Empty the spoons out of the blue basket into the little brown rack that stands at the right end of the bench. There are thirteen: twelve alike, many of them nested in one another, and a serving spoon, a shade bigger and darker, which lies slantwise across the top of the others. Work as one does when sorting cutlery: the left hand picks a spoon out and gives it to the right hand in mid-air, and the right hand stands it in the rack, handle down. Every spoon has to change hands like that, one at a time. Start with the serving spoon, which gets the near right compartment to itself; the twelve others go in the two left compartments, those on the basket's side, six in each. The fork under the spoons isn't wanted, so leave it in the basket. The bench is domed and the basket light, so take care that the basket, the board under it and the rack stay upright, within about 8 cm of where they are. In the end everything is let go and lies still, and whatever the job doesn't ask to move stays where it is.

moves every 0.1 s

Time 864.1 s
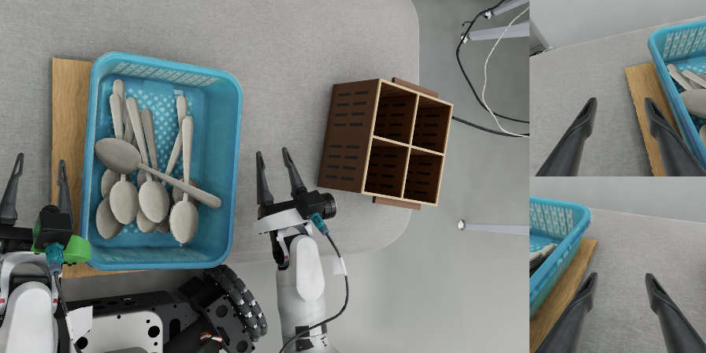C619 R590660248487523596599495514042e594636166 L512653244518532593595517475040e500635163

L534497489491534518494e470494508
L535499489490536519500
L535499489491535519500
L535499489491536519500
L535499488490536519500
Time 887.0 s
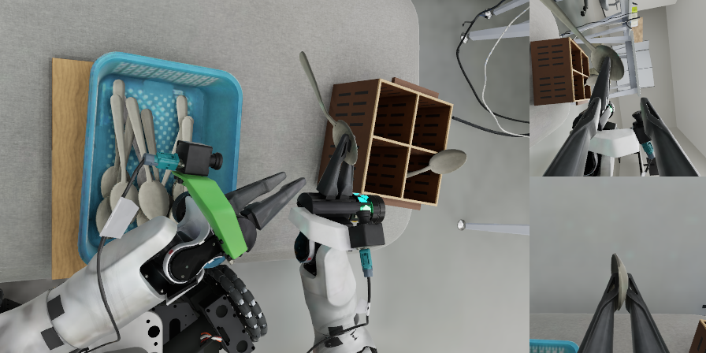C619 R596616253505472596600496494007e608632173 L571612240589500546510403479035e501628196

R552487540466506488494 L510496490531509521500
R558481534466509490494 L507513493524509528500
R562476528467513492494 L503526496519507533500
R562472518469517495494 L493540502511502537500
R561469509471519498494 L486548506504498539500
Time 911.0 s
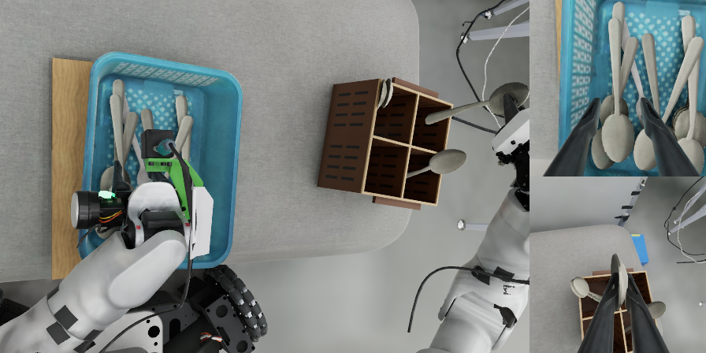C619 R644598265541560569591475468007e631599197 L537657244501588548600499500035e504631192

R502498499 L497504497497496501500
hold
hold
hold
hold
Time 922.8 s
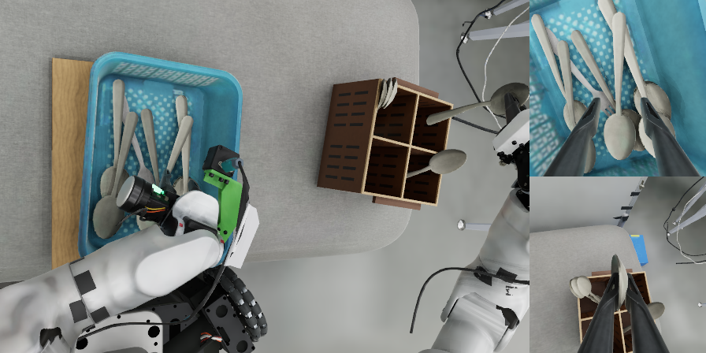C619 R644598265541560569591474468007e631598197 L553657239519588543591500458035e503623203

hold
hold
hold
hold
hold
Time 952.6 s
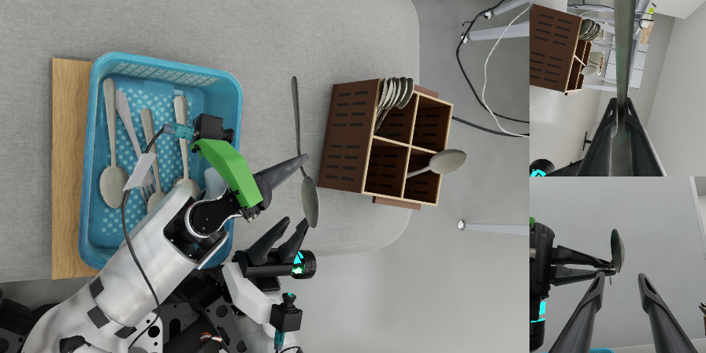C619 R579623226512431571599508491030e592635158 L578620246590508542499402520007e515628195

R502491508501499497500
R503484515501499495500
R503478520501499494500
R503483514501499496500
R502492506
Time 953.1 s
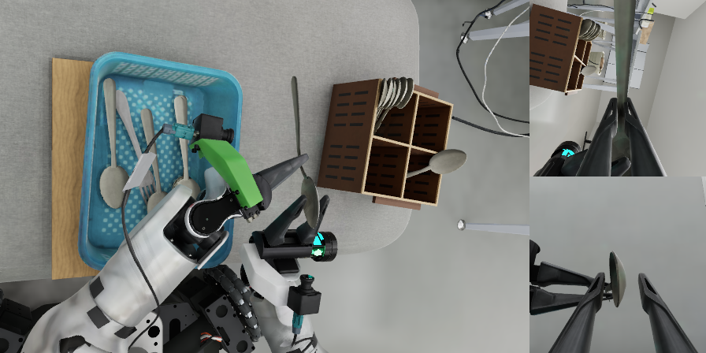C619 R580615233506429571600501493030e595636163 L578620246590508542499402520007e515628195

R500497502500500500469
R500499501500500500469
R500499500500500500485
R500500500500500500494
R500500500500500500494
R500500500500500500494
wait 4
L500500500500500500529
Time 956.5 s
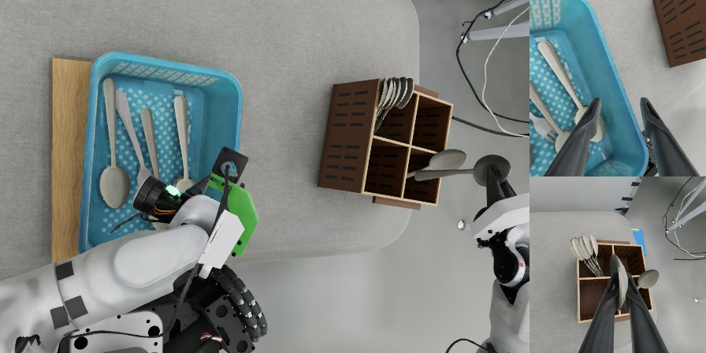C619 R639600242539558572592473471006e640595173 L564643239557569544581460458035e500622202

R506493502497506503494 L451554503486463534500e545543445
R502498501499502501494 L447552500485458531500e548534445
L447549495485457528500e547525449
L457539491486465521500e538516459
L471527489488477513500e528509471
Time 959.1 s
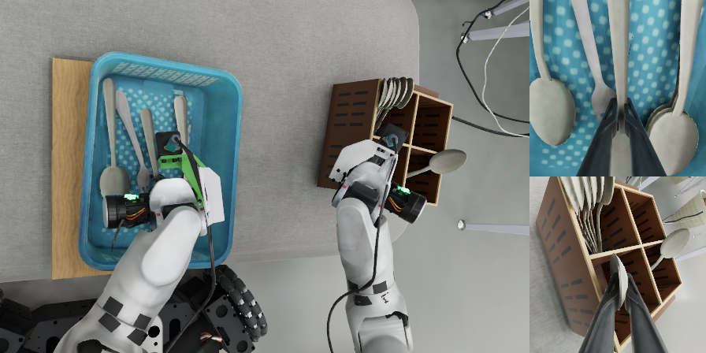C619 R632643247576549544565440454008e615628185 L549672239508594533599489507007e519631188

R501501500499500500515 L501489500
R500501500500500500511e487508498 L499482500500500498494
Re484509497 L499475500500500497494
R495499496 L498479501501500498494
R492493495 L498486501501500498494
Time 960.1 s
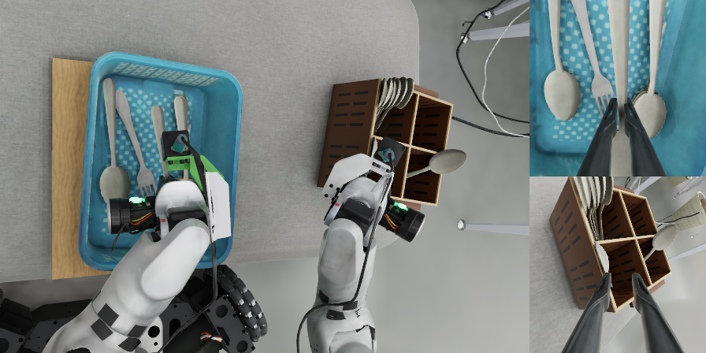C619 R623635243575549544566440454020e603633182 L549661239513593534598484507007e517631188

R500500498e491502499
R501501498e491502499
R501501498
R502501498
R502501498
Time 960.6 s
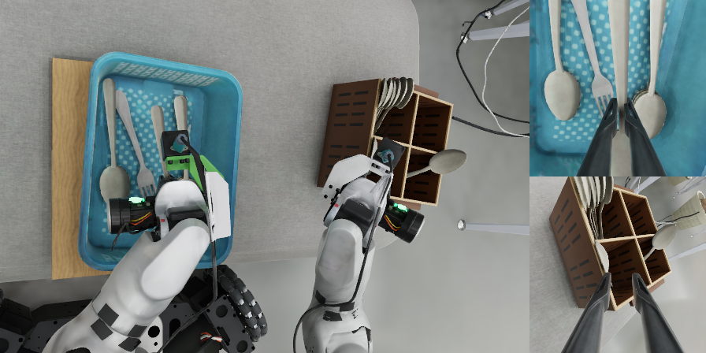C619 R623635242575549544566440454020e601634182 L549661239513593534598484507007e517631188

hold
hold
hold
hold
hold
L501498500500500498494
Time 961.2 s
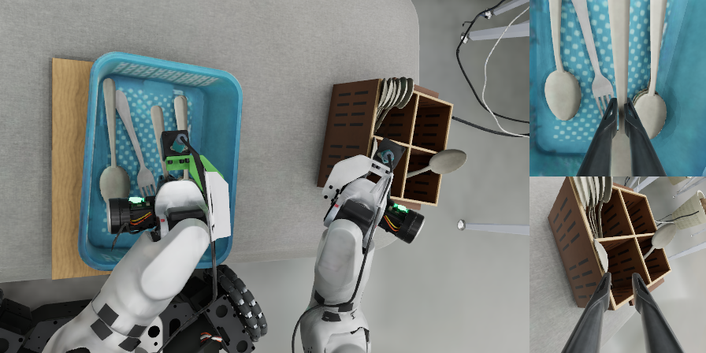C619 R623636242576549544565440454020e600634181 L549661239513593534598484507007e517631188

L503496501500500496494
L512485502501498485494
R500500500e483503500 L520475504501497475494
R495499500502493499510e483505490 L526467505501497467494
R488500499505486500510 L530460506502496461494
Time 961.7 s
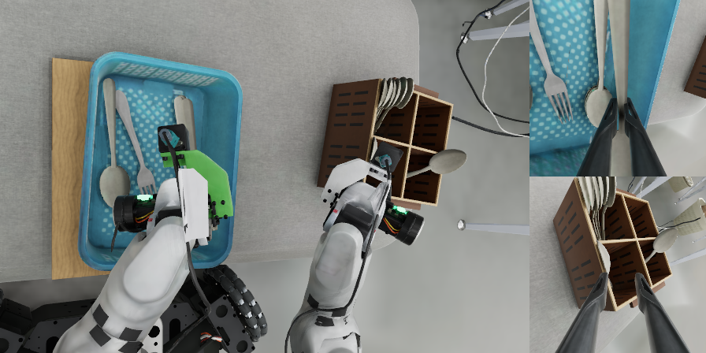C619 R622635242572547551568441458027e598635178 L558649242549579536582444511007e519631187

R480497497511474499506 L531457507502495459494
R473495495515464498500 L531457507501495459494
R469495491519462502500 L530457507501495459494
R467494490522462506500 L529458507501495460494
R469493488525468510500 L524465505502496467494
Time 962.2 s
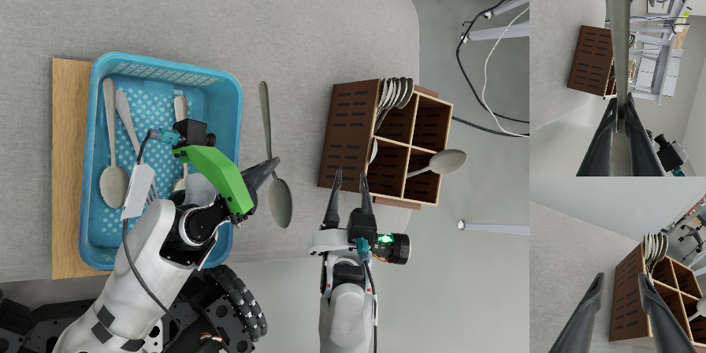C619 R607632240525525594587453489030e605633158 L573628245585529544524404516007e519631188

R469492487527472514500 L520471504502498474494
R470492486529478518500 L513482502501499484494
R471491485530482520500 L506492500500500493494
R473490484531491521500 L503497499500500497494
R474490484531497522500 L502498499
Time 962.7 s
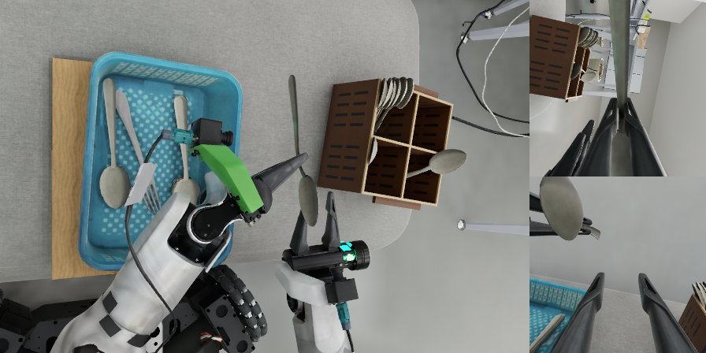C619 R588627232490464593599488506030e601631151 L578620247588506547499401515007e519630190

R476490484530504519500 L501498499e489499507
R478490485528510516500 L501499499e487498509
R482492489521510510500
R487494492515509506500e488504512
R494496495509505503500e502503509
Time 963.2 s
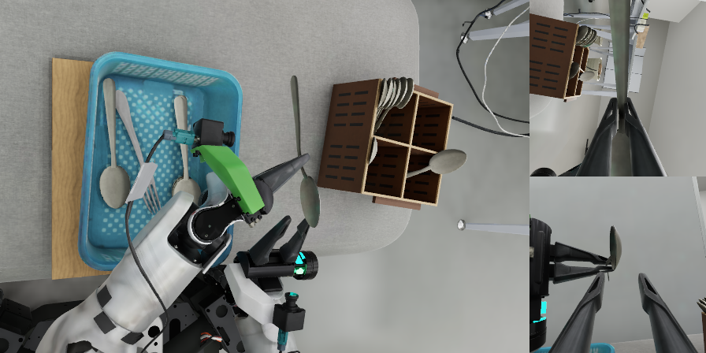C619 R580624226512433573599508491030e589634156 L578620246588505547498401515007e517629192

R497497499504501500500 Le488497509
R499497499 Le488497509
R500497499
R500497499
R500497499
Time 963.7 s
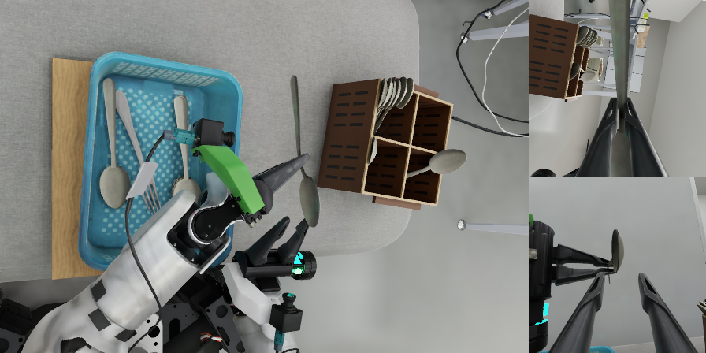C619 R579623225513431572599508490030e590635157 L578620246588505547499401514007e515629194

hold
hold
hold
hold
hold
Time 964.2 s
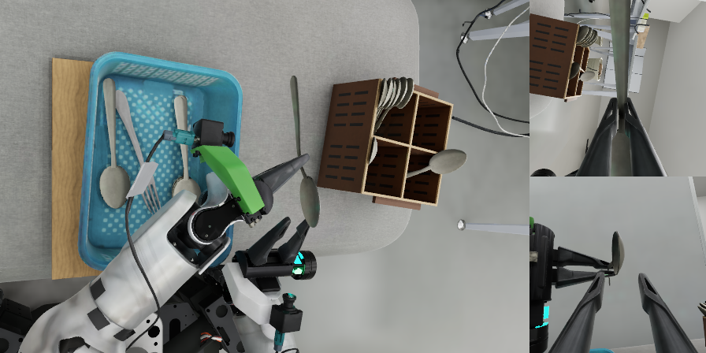C619 R579623225513431571599509490030e589635157 L579620246588505547498401515007e514629194

hold
R501496505
R501492509500499501500
R503485515
R504480520501499501500e512503518
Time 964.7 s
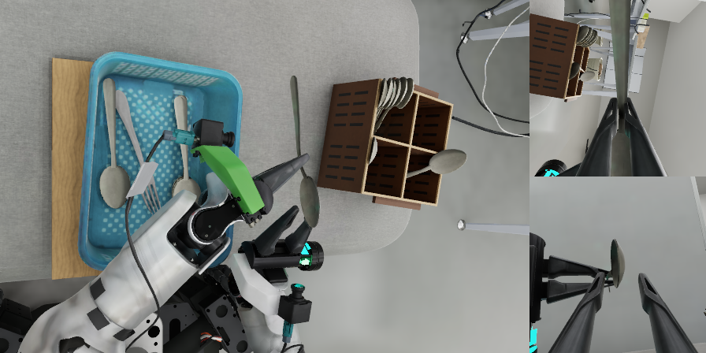C619 R580618230513431571599510491030e590635159 L578620246588505547498401515007e514629194

R503485514e512503515
R500492507
R500498503500500500469
R500499501500500500469
R500500500500500500484
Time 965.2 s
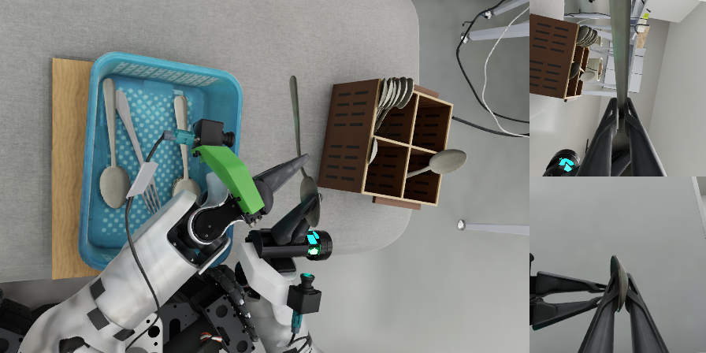C619 R581615233513430570599510492006e593636163 L579620246588505547498401515007e514629194

R500500500500500500494
R500500500500500500494
R500500500500500500494
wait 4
L500500500500500500529
L500500500500500500529
L500500500500500500520
hold
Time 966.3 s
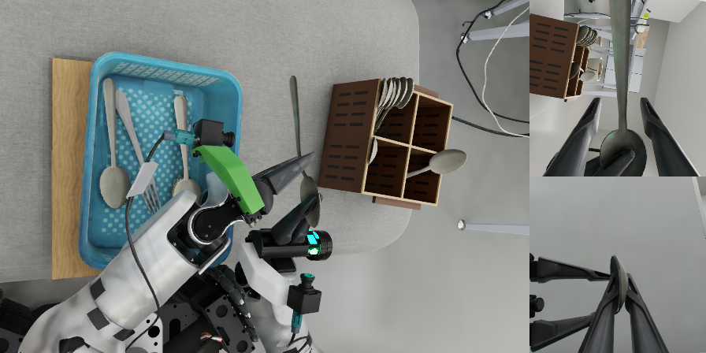C619 R581615233513430570599510492006e593636163 L579620246588505547498401515035e513629194

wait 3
L499500500
L498499499
R503499502497499499494 L486499493
R505497504495498499494 L474499487e471506492
R516490512486493496494 L475504489504500503500e469503494
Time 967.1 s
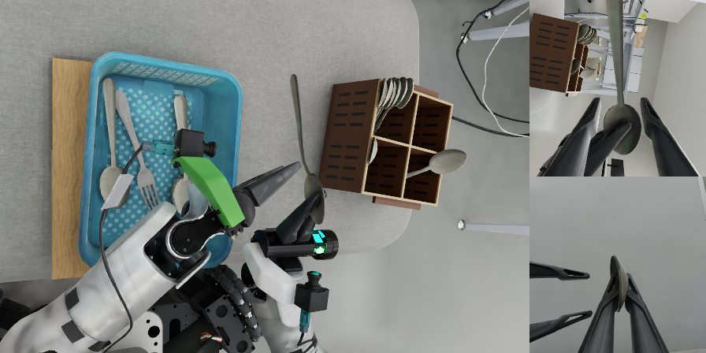C619 R583614235509436576600508495006e597635163 L572619243588505547498401513035e507630193

R526483520476489493494 L480507493510500506500
R535476522469489487494 L485513500517500513500
R541473523464489483494 L488520505523501520500
R549472520461495480494e562465519 L487526507522503527500
R555471517460500476494e559454525 L486532508519503533500
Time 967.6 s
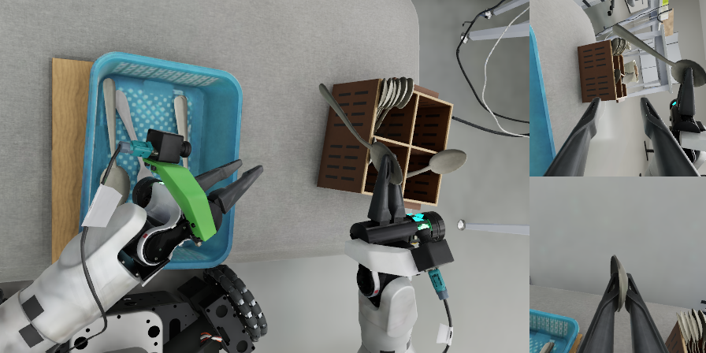C619 R603605246490491599599489510006e621625167 L564629244586519548533408478035e496627195

R562474511461510477494e550449525 L483536509514502537500
R567476506464519479494e541446523 L479539509508501540500
R564483499469527487494e528452518 L473539509501497542500
R556489494476531495494 L469539509497493543500
R541497490481527503494 L466536507493489541500
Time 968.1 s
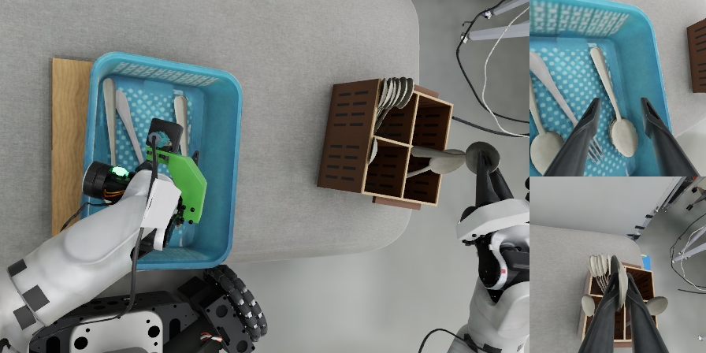C619 R634598246531548582594470482006e638602175 L550650249548570553588459475035e493621202

R530500488486523507494 L463532505491485540500e533524483
R517502492492515506494 L463531501488480535500e540526478
R507500496496507504494 L459530499487476536500e540520482
R503501498498503502494e503489497 L466524496489479528500e532513487
Re503490496 L477517494491485518500e523508491
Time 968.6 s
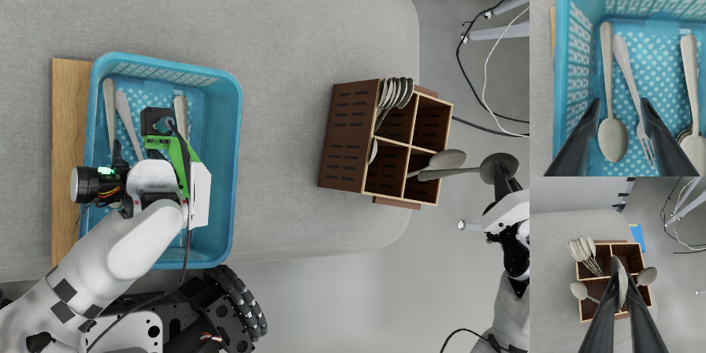C619 R640599243541559569591475468006e640595176 L536660251499587550600502499035e505628197

L491509495495493507500
L500502499
hold
hold
hold
hold
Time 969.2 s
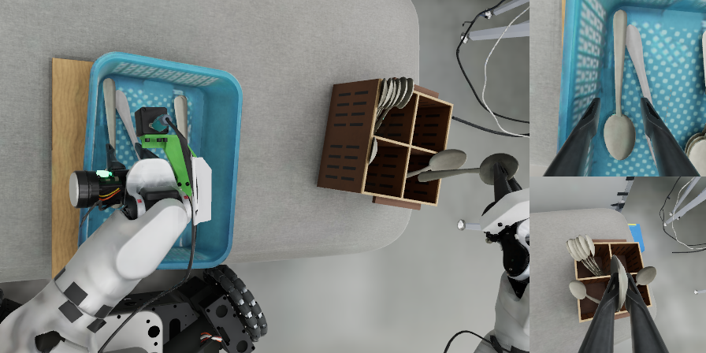C619 R640599243542559569591474467006e640595176 L535661250494588547600505503035e507628196

R499502500499499499494 L499505499499499499481
R499505500 L498509499498499498481
R495519502496495497494 L498519497496498497490
R492531503494492495494 L497527496494496496500e513505491
R490543503492496492494 L498524496495497497500e513504492
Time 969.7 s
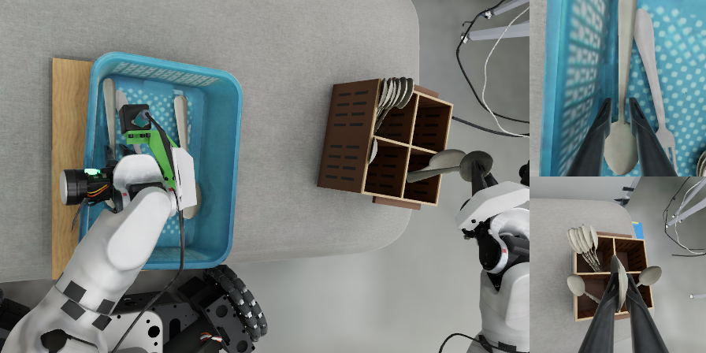C619 R638609244541561568591467475006e639598176 L534670250496591542600502507016e510629194

R489552504492500490494 L500517497498498497500
R490552504494510487494 L500511499
R490551504497519486494 L500509499
R488543505500518488494e465558518 L501505499499500500484
R489540504501519489494e437575508 L501501499499500500484
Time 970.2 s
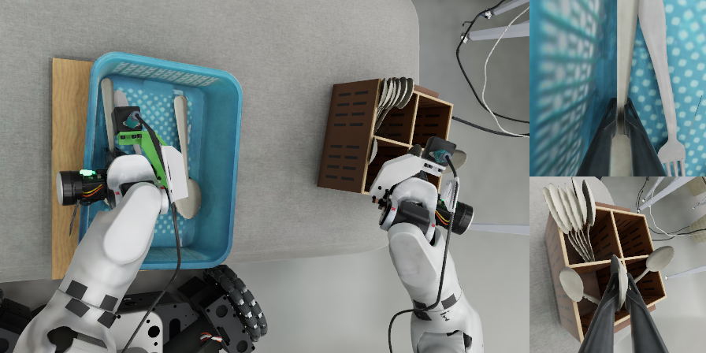C619 R635631246567552553574446460006e630613183 L533675249497591540600500508007e512630193

R492532500500514494494e446555502 L501500500500500500494
R495527497498509499494e464530498 L500500500500500500494
R497514499 L500500500500500500494
R499504500
R500502500500500500515 L500495500
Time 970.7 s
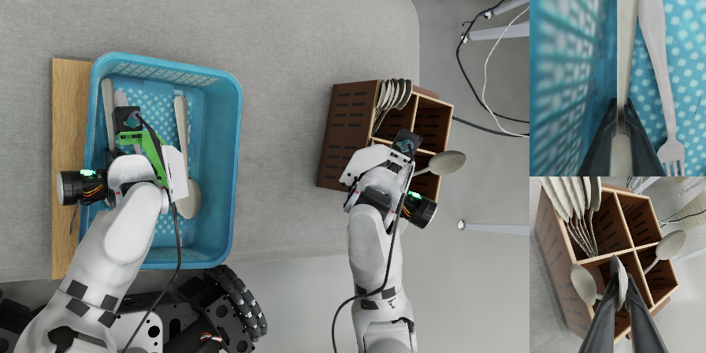C619 R633640246574550545567443453008e616627183 L534674249497592540600500508007e512630193

R500501500500500500515e487508497 L500490500
R499500499500500500510e484510497 L499481500
R498501498 L499474500
R492494495 L499479501
R486488492 L499486502e502501498
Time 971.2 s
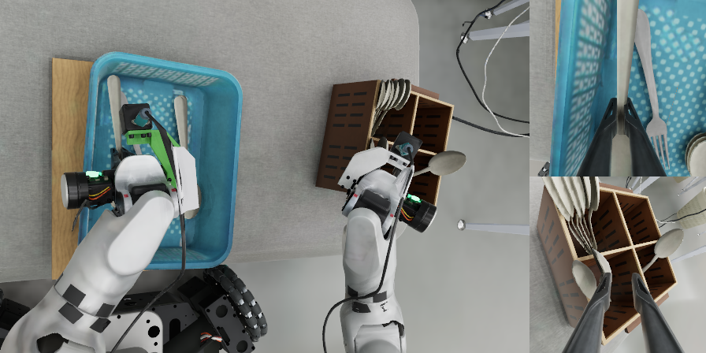C619 R631638245574550545567443452019e612629182 L534664249497591540600500508007e510630194

R483485490e470514496 L499493501e505502497
R481483488e453518495 L501499499
R488491490
R496497495
R500499497e486503499
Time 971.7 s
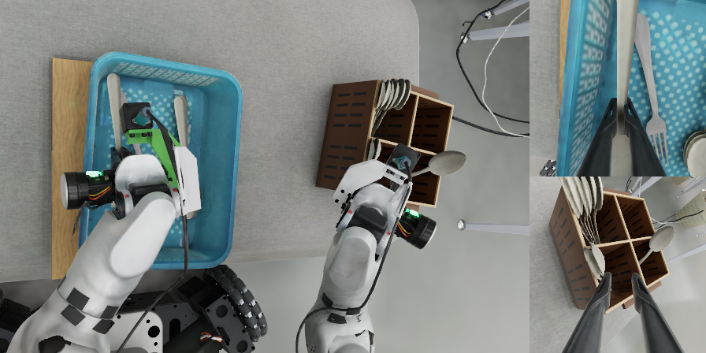C619 R625632241574550546568443453019e602634181 L533663249497591540600500508007e511630193

R501500498e487503499
R501501498
R502501498
R502501498
R502501498
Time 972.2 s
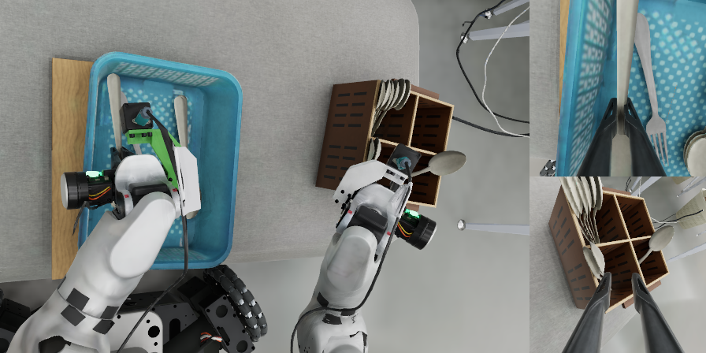C619 R625632241574550546568444453019e599634181 L534663249497591540600500508007e511630193

hold
hold
hold
hold
L504499501501501498494
L508498501501501495494
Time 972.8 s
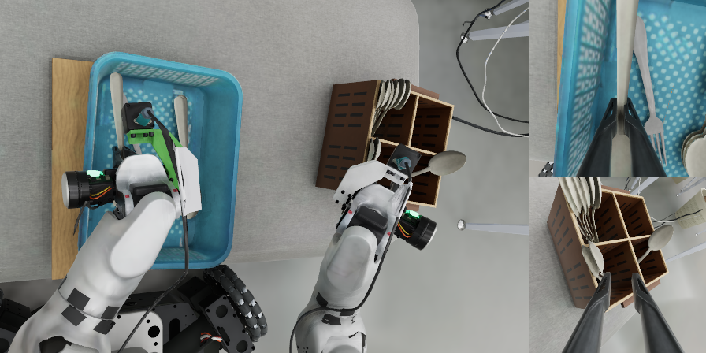C619 R625632241574550545567443453019e598634181 L535663249499591541600498507007e512630193

R499500500 L525491502503503484494
Re485502500 L540483504505504474494
R494499500503492499511e485504490 L551472503505503465494
R489499499507485499511 L558463502505502459494
R480499496513474498506 L553456499502500457494
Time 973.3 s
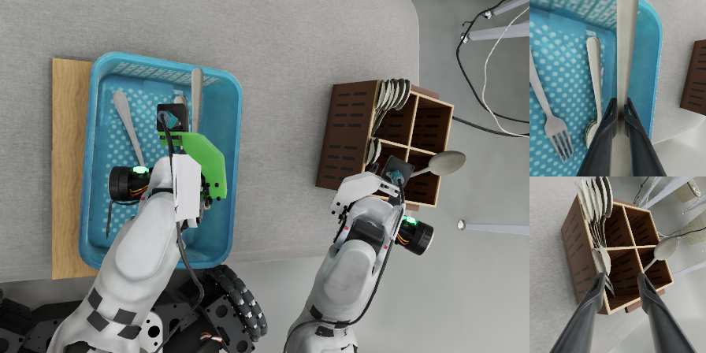C619 R621631241565544562574446460030e597635175 L559649250552571547581441501007e519630191

R471497495518465498500 L546452496499498458494
R467497492521463501500 L538452495495497461494
R465497490524463505500 L532452494492497463494
R466496488526468510500 L523459494490497469494
R466495487528472514500 L517467493488499474494
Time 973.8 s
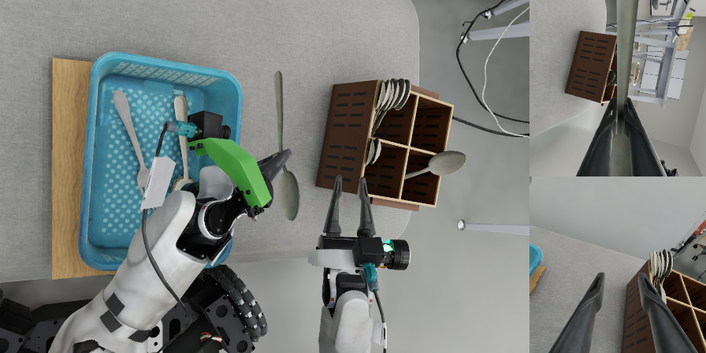C619 R602628237507506600594465496030e603632153 L577624247585528545523404517007e520629192

R467495485530478517500 L511479495492500484494
R468494484530483519500 L505490497496500493494
R470493484531492520500 L502495498498500497494
R472493484530499521500 L501499499
R474493485528505517500 Le492499506
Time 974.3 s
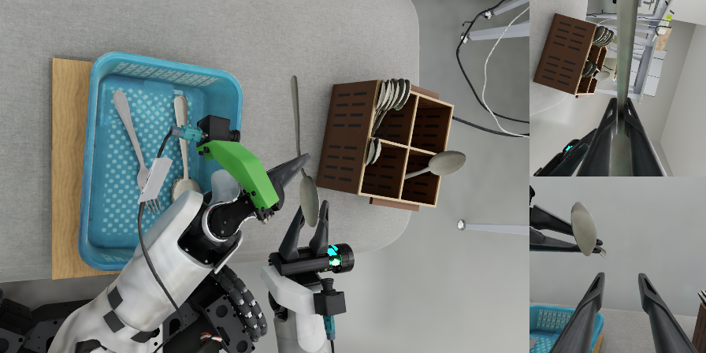C619 R586625229497449586600498503030e595633151 L579620246587521544512403523007e520628193

R477493486525510513500e475506515 Le489498507
R483495490518509508500e487504514
R488496494511506504500
R494497497506504502500
R498498499503501501500 Le489497508
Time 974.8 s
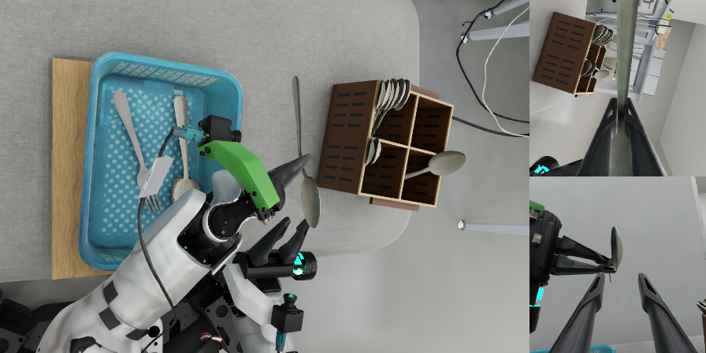C619 R579624225512432572599508491030e588634156 L579620246588521544512403523007e518628195

R499498500e508502504 Le490497508
R499498500e508501504
R499498500
R499498499
hold
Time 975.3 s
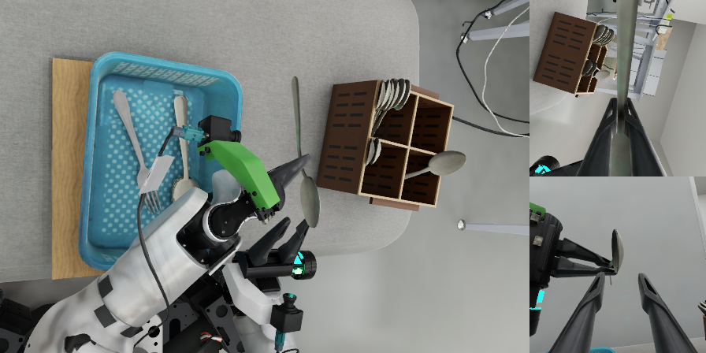C619 R579623225513431571599509491030e589635157 L579620246587521544513403523007e516627196

hold
hold
hold
hold
R501495505
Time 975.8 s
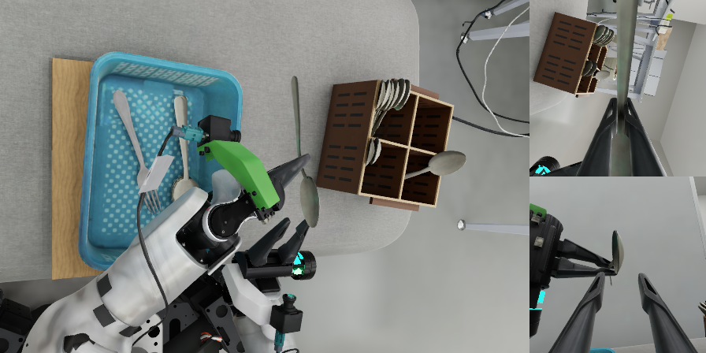C619 R579623226513431571599509491030e590635157 L579620246587521544513403522007e515627196

R502491509
R503484515
R503479521
R502485514e509503515
R501493506e509501509
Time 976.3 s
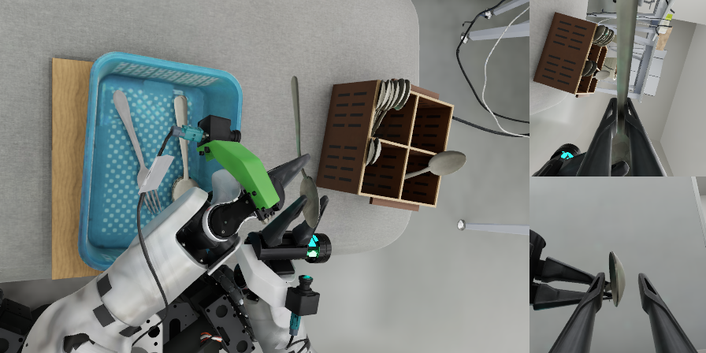C619 R581616233513431571599509491030e592636162 L579620246587521544513403522007e515627196

R500497503501500500470
R500499501501501500470
R500500500500501500484
R500500500500500500493
R500500500500500500493
R500500500500500500493
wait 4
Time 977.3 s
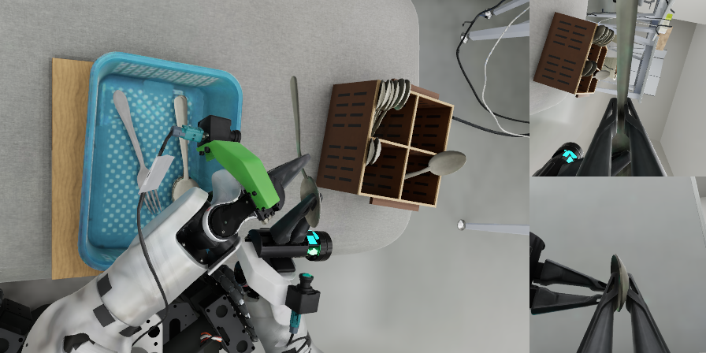C619 R580615233513430570599509491007e592636163 L579620246587521544513403522007e515627196

L500500500500500500529
L500500500500500500529
L500500500500500500520
hold
hold
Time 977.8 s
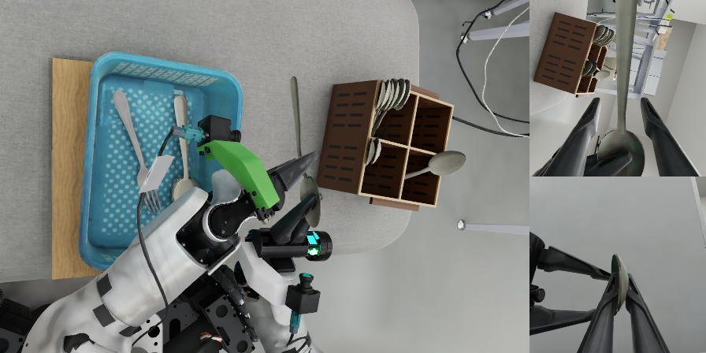C619 R580615233513430570599509490007e592636163 L579620246587521544513403522035e515627196

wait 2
L499500499
L498499499
R503499502497499500494 L486497493
R505497504495498499494 L475494487
R516490512486493496494 L477492490506499498500e471503497
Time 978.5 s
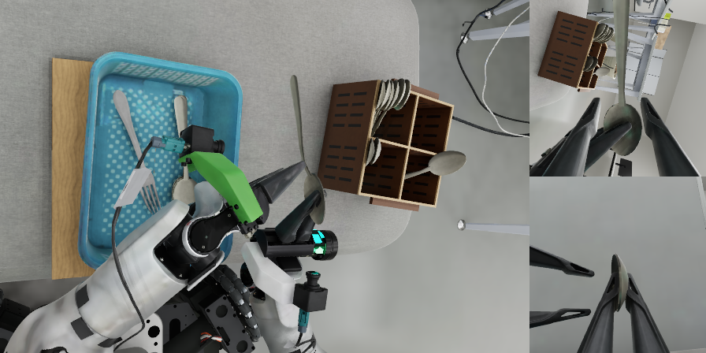C619 R583614235510436576599508493007e596635163 L572618243587520544511403521035e510629195

R526483520476489494494 L483491495512499496500e473500499
R536476522469489488494 L493490498522501497500
R543472523464489484494 L500488500531503497500
R550472520460495480494e563465520 L503496499533507505500
R556470517459500476494e560455526 L503504497533509512500
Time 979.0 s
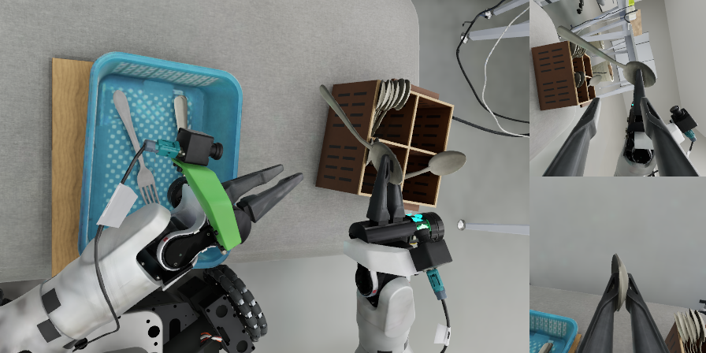C619 R603605246491491599599489508007e620625167 L570613242591497542510405470035e500627197

R563473511460510478494e552449526 L503516497527509521500
R569475505462519479494e543445524 L502528498520507529500
R566482498468527488494e530451518 L497539501511503535500
R558488493475531496494 L493547503503498540500
R541496490481527503494 L487552505495491541500
